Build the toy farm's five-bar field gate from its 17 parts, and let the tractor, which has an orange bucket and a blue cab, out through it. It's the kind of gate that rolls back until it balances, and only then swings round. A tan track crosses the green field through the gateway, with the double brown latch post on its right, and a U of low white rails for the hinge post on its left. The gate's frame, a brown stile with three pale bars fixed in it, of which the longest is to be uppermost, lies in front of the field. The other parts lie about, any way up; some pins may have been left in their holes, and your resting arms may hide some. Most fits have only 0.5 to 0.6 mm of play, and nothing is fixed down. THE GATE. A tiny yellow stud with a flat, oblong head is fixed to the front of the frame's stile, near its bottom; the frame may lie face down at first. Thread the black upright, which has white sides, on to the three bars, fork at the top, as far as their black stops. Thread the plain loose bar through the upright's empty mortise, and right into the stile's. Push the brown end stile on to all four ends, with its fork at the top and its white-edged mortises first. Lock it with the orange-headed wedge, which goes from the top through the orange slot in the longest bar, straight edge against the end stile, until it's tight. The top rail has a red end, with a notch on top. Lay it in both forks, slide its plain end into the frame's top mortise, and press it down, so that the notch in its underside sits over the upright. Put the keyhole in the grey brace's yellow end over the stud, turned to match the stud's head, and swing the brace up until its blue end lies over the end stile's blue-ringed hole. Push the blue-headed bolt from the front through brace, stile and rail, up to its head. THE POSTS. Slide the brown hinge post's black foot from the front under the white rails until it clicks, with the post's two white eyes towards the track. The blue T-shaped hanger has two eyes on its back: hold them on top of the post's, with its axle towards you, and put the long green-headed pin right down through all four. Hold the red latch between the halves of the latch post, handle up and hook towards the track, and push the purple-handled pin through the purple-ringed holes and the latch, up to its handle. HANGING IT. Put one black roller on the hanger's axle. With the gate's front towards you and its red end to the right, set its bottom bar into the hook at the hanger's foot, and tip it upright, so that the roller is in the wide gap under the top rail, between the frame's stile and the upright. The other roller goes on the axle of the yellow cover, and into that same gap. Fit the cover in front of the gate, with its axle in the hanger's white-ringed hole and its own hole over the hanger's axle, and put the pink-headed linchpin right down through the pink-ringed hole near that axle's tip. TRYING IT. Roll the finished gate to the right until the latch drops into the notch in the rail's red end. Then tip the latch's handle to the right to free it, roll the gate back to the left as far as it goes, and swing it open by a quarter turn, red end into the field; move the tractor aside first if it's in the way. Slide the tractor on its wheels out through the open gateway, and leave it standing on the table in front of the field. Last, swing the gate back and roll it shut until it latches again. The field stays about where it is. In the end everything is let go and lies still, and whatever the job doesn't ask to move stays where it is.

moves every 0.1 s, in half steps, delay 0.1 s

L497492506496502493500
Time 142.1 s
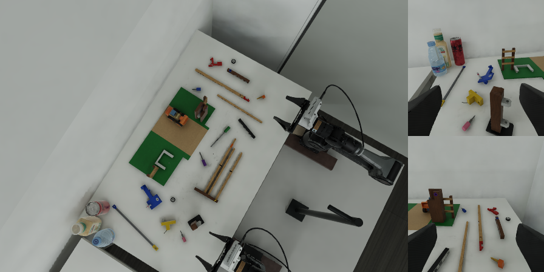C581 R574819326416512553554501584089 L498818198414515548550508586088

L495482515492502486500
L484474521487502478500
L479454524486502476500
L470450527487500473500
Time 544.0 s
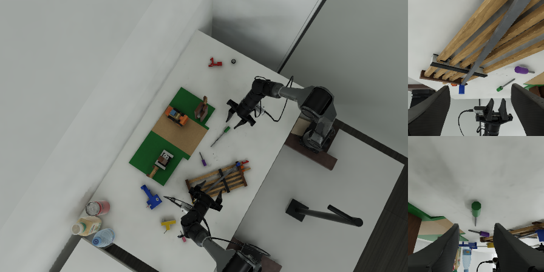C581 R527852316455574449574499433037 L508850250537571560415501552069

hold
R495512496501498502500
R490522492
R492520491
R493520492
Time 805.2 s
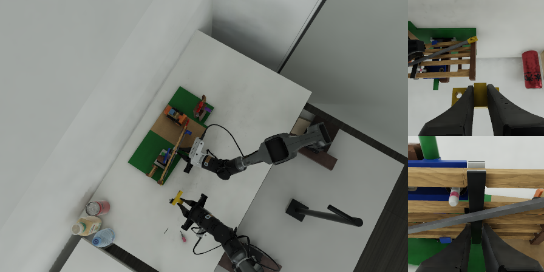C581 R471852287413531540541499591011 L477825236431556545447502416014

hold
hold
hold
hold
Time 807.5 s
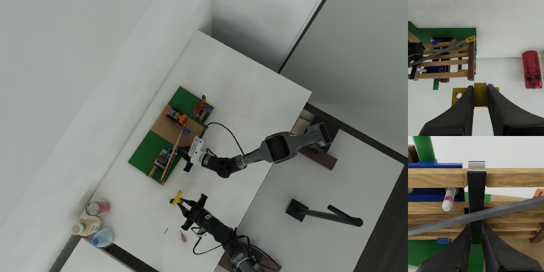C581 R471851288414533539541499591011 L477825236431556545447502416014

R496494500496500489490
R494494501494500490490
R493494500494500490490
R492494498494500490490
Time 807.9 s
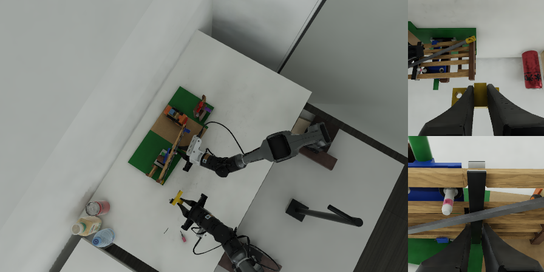C581 R471851288417539539541498591011 L477825236431556545447502416014

R494496497495500491490
R495496496494498494490
R495498496495498496490
R495498496
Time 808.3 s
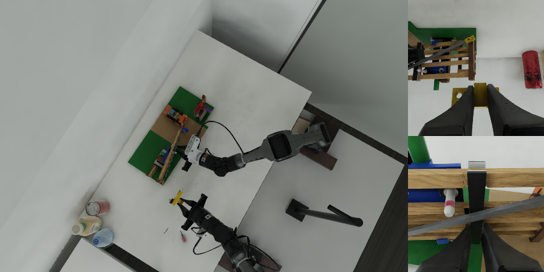C581 R471851289418543539542498591011 L477825236431556545447502416014

R495498496
R494498497
R495498496
R495498496
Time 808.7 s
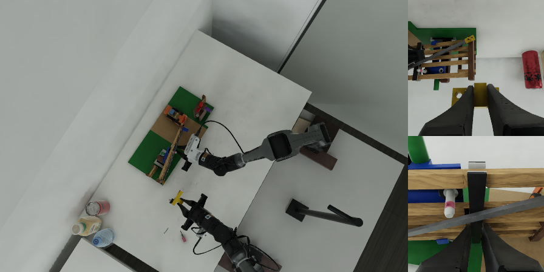C581 R470851289419544538542498591011 L477825236431556545447502416014

R497498495
R497498495
R497498495
R497498495
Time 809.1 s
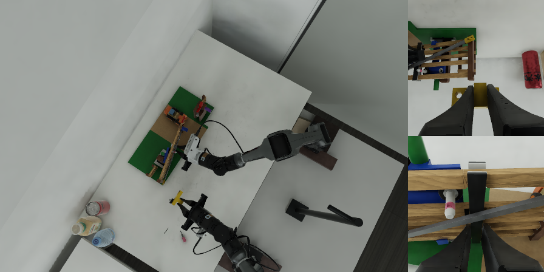C581 R470851289419545538542499591011 L477825236431556545447502416014

hold
hold
hold
hold
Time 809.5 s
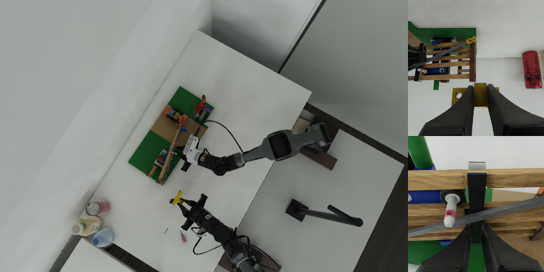C581 R470850288418545537541500591011 L477825236431556545447502416014

hold
hold
hold
hold
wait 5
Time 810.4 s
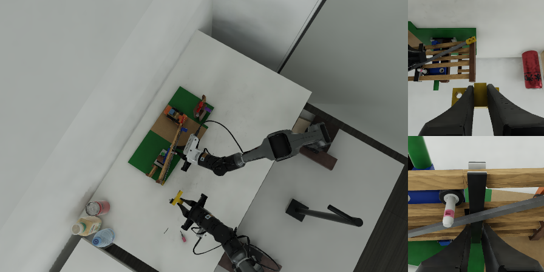C581 R470850288418544537541499591011 L477825236431556545447502416014

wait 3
R501502497500504500490
R502502496498506501490
R502502496496508500490
R500502493496508500490
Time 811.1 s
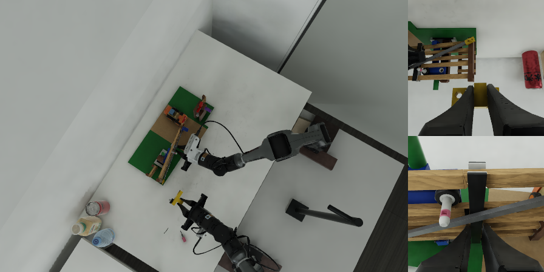C581 R470850289420544539544500590011 L477825236431556545447502416014

R499504491496508500490
R498504492496508500490
R497504490494508501490
R496504489494508501490
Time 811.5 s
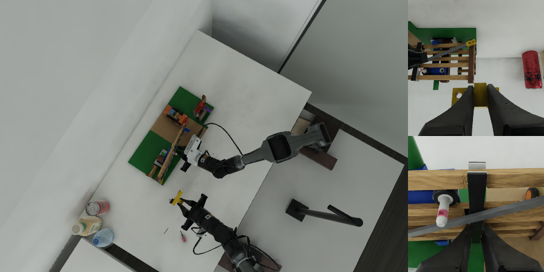C581 R471851288421545542548502588011 L477825236431556545447502416014

R497504488492508502490
R497504488492508502490
R497502488492506502490
R496502489492506502490
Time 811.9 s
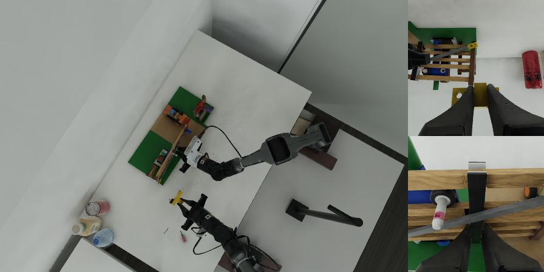C581 R471851287424546546554506584011 L477825236431556545447502416014

R496502489492504502490
R496502489495502503490
R494502490
R494502490
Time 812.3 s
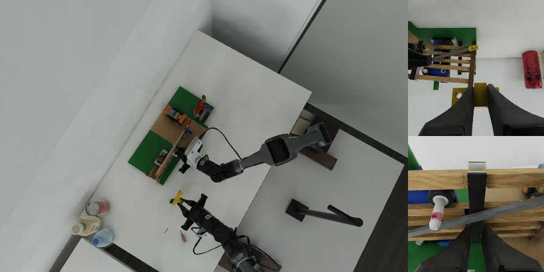C581 R471851287425546548557509581011 L477825236431556545447502416014

R495502491
R495502491
R495500491
R495500491
